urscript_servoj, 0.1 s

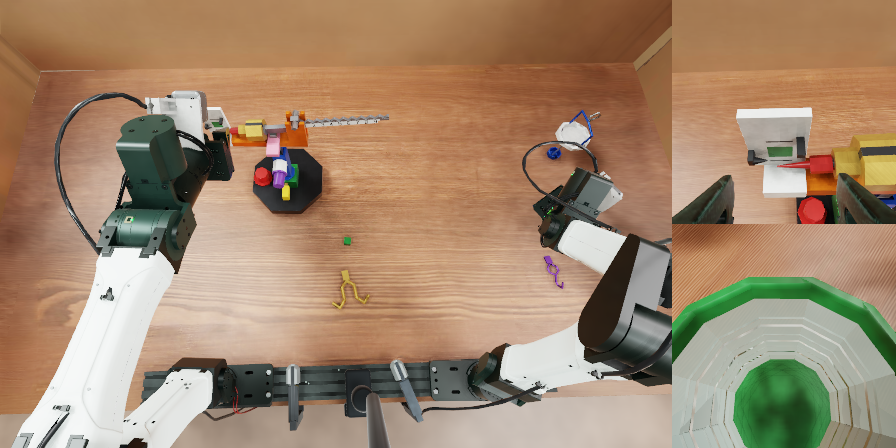R joints -25 102 42 10 20 22, 334 -476 38, 40 -58 -71, -83 -56 0, 61. L joints -4 72 56 -14 0 -1, 399 230 261, 87 -4 -50, -4 -100 1, 51. Camera 61 25 785, 32 0 -95, -2 -100 -1
servoj([-0.4336, 1.7836, 0.7360, 0.1787, 0.3532, 0.3895]) # right
rq_move(92) # right
servoj([-0.0693, 1.2545, 0.9712, -0.2390, -0.0004, -0.0142]) # left
rq_move(117) # left

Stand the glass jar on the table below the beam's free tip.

servoj([-0.4225, 1.6994, 0.7609, 0.0681, 0.3490, 0.3807]) # right
rq_move(124) # right
